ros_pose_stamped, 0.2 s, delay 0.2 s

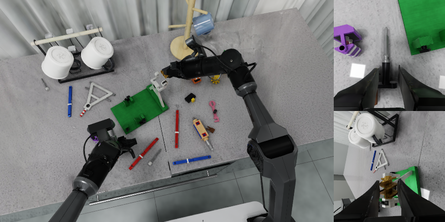R 540 -81 149, 34 81 -48, 22 -56 -80, 27. L 363 140 24, 38 4 -93, 15 -99 2, 29. Camera 141 -2 759, 39 -7 -92, -20 -98 -1
right_pose: {position: {x: 0.5400, y: -0.0812, z: 0.1488}, orientation: {x: -0.860, y: -0.017, z: -0.206, w: 0.467}}
right_gripper: {position: 0.0269}
left_pose: {position: {x: 0.3627, y: 0.1403, z: 0.0238}, orientation: {x: -0.978, y: -0.073, z: -0.193, w: 0.006}}
left_gripper: {position: 0.0286}

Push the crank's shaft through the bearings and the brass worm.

right_pose: {position: {x: 0.5397, y: -0.0811, z: 0.1488}, orientation: {x: -0.860, y: -0.017, z: -0.206, w: 0.467}}
right_gripper: {position: 0.0000}
left_pose: {position: {x: 0.3642, y: 0.1440, z: 0.0156}, orientation: {x: -0.979, y: -0.074, z: -0.191, w: 0.011}}
left_gripper: {position: 0.0281}
